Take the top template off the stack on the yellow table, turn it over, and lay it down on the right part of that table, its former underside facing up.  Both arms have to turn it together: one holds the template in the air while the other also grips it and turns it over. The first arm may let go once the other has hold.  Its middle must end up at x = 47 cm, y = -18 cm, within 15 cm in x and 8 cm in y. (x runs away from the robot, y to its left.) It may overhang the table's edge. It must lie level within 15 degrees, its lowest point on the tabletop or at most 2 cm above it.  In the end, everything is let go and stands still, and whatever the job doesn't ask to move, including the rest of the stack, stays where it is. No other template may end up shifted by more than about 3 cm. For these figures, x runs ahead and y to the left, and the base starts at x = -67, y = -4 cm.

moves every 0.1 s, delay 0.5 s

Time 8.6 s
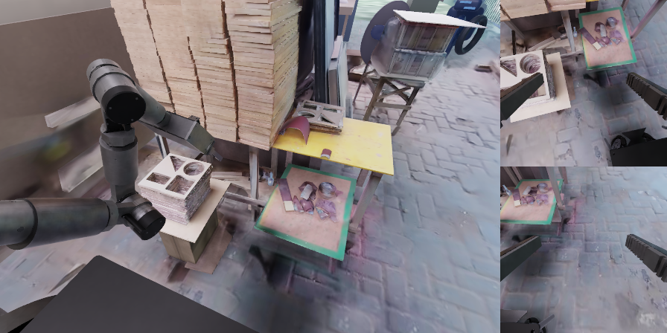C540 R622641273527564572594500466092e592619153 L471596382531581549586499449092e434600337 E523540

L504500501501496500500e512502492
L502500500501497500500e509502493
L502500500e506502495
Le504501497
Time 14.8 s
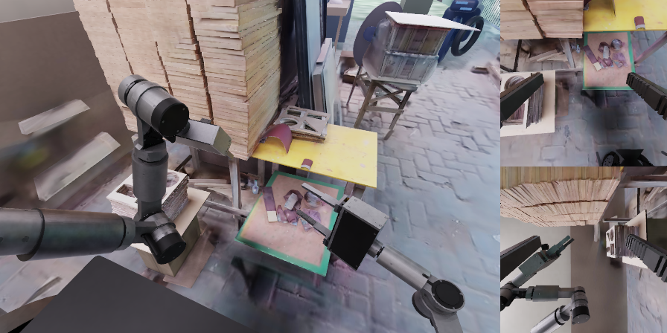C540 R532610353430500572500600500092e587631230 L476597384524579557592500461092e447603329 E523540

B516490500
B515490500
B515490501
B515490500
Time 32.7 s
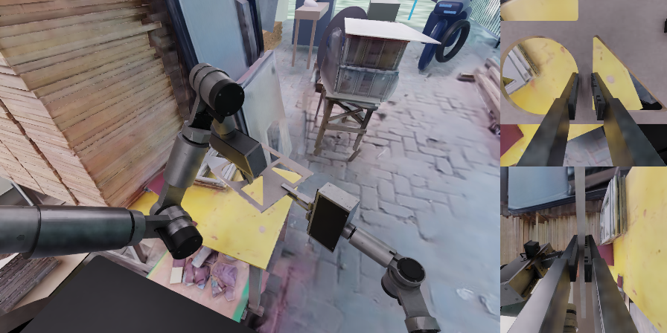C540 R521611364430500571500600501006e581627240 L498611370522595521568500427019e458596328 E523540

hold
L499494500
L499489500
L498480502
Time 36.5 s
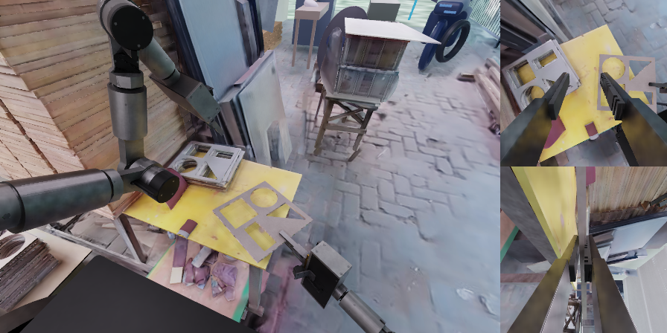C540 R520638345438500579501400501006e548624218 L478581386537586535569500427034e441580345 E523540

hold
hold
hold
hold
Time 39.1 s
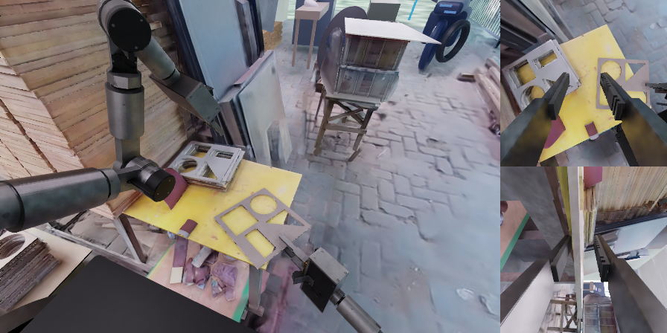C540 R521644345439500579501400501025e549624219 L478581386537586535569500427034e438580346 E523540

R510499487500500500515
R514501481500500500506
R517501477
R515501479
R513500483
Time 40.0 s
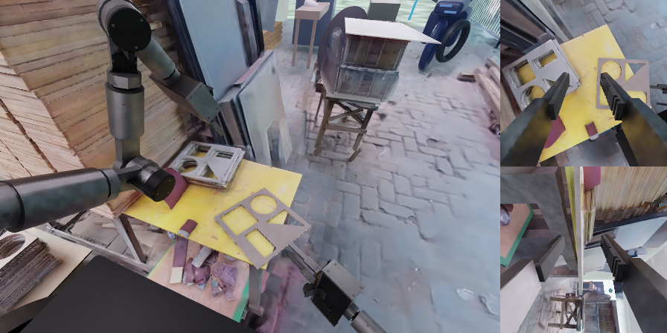C540 R528644336439500579500400501040e549625213 L478581386537586535569500427034e438580346 E523540

hold
hold
hold
hold
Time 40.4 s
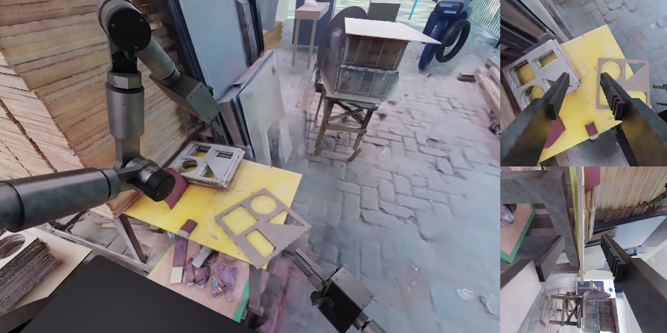C540 R530644334439500579501400501040e549626211 L478581386537586535569500427034e438580346 E523540

hold
hold
hold
hold
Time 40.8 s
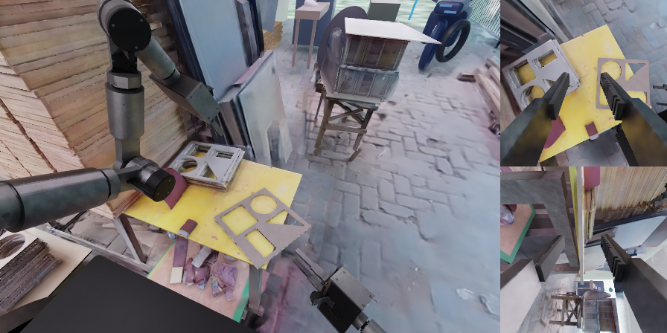C540 R530644334439500579501400501040e549625211 L478581386537586535569500427034e438580346 E523540

hold
hold
hold
hold
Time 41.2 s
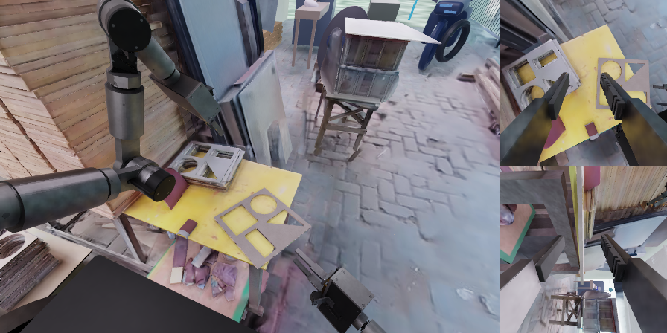C540 R530644334439500579501400501040e549625211 L478581386537586535569500427034e438580346 E523540

done
